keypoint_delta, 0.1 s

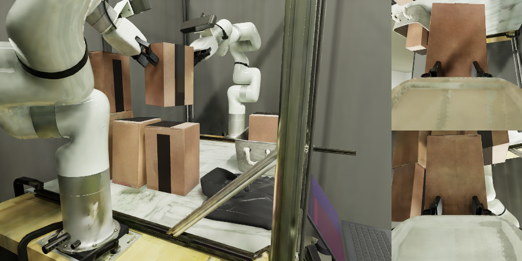R -37 -80 950, -57 58 -58, 71 0 -70, 51. L -154 -78 835, 57 58 58, -71 0 70, 51. Camera 330, 0 19 98, 100 0 0

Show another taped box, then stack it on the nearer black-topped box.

R482497494510507497506507505 L496496492493508495489508503
